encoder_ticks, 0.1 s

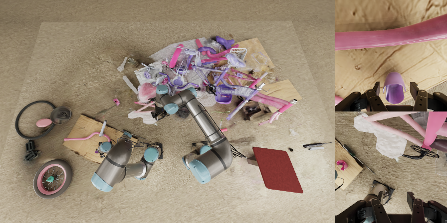R joints 117 -86 91 -76 -74 182, 290 158 288, -40 11 -91, 33 -91 -25, 54. L joints 148 -73 143 -186 -65 -41, 29 742 33, -15 55 -82, -97 -26 0, 65. Camera 94 113 1248, 25 -3 -97, -3 -100 2
3381,1072,3079,1181,1211,4121,54,3735,1220,3677,-66,1303,1583,65

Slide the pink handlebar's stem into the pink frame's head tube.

3381,1072,3079,1181,1211,4121,54,3735,1181,3672,-22,1303,1583,66
